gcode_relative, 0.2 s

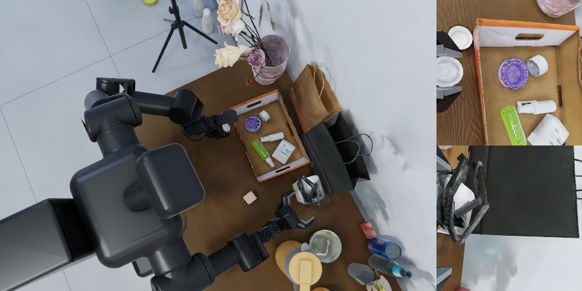R 456 -232 163, 95 14 -26, 14 -99 0, 107. L 316 171 73, 49 -8 -87, -18 -98 -1, 39. Camera 183 -98 1488, 5 15 -99, 90 -43 -2

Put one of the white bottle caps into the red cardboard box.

T1 G91 G1 X0.0 Y0.0 Z0.0 A0.0 B0.0 C0.0 S106.0
T2 G91 G1 X1.3 Y-17.5 Z24.6 A0.0 B0.0 C0.0 S0.2
